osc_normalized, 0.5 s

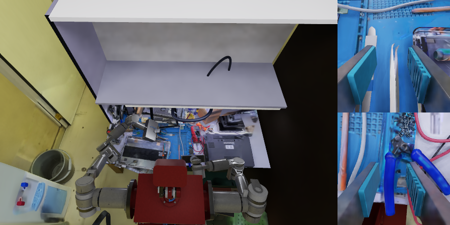R 317 -130 47, 38 2 -93, 8 -100 1, 30. L 468 59 40, -8 -75 -66, -100 10 0, 33. Camera -91 -9 1328, 51 3 -86, 3 -100 -1

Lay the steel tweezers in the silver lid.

[0.000, 0.000, 0.000, 0.000, 0.000, 0.000, 0.18, -0.012, -0.009, -0.073, 0.004, -0.010, -0.037, 0.09]
